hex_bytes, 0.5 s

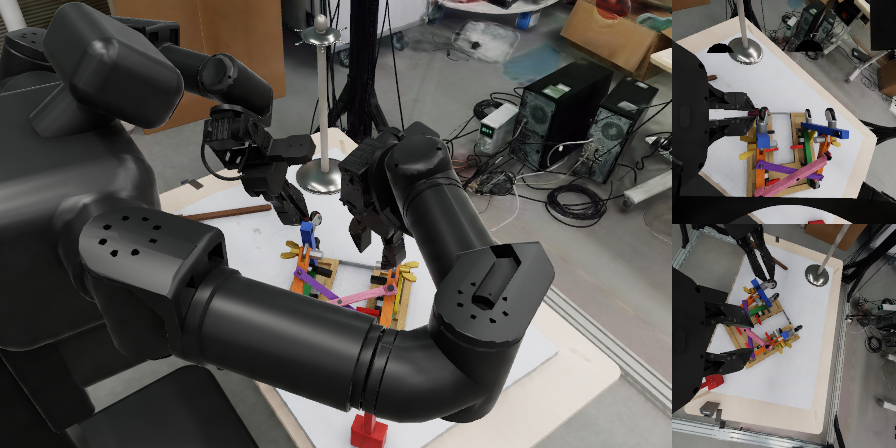R 67 723 675, 2 97 25, 74 15 -66, 42. L -72 808 853, 38 91 16, -21 25 -94, 11. Camera 977, 0 70 72, 100 0 0

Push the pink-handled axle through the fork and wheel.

8008008008008008009868057FF7FD8017EF7FDC0C
